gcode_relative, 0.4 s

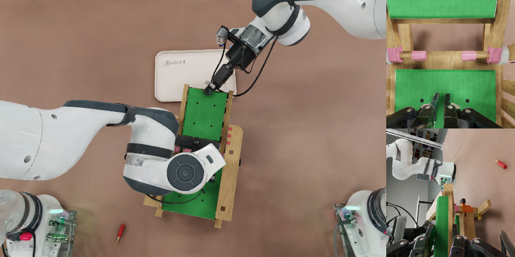R 340 -25 213, -67 67 -32, 38 -7 -92, 26. L 107 22 125, 19 -4 -98, -19 -98 0, 8. Camera -82 7 1034, 35 2 -94, -1 -100 -2

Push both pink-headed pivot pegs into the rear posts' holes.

T1 G91 G1 X0.0 Y0.0 Z0.0 A0.0 B0.0 C0.0 S0.3
T2 G91 G1 X23.9 Y-4.5 Z0.5 A0.0 B0.0 C0.0 S8.4
